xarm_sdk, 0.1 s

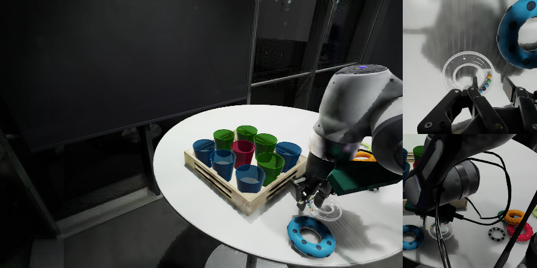R 471 147 20, 2 2 -100, 31 95 3, 45. Camera 286 563 448, 76 -42 -49, -51 -86 -4
arm.set_servo_cartesian([470.6, 147.1, 20.2, 178.3, 0.7, 161.7])
arm.set_gripper_position(439)

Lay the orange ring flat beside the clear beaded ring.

arm.set_servo_cartesian([466.2, 132.6, 44.2, 178.9, -0.1, 161.7])
arm.set_gripper_position(437)
